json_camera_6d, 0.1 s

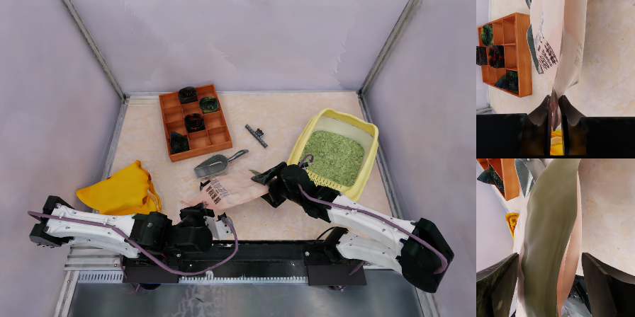R 76 92 906, -48 -20 85, 40 81 42, 67. L -110 153 818, 46 -33 82, 22 94 25, 6. Camera 970, -3 -50 -87
{"right": {"position": [0.076, 0.092, 0.906], "rotation": [0.777, -0.548, 0.309, 0.404, 0.812, 0.421], "gripper": 0.067}, "left": {"position": [-0.110, 0.153, 0.818], "rotation": [0.857, -0.066, -0.511, 0.223, 0.942, 0.252], "gripper": 0.006}}

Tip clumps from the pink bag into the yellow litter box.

{"right": {"position": [0.058, 0.076, 0.888], "rotation": [0.756, -0.529, 0.386, 0.304, 0.805, 0.509], "gripper": 0.027}, "left": {"position": [-0.125, 0.154, 0.834], "rotation": [0.902, -0.012, -0.432, 0.168, 0.931, 0.325], "gripper": 0.000}}
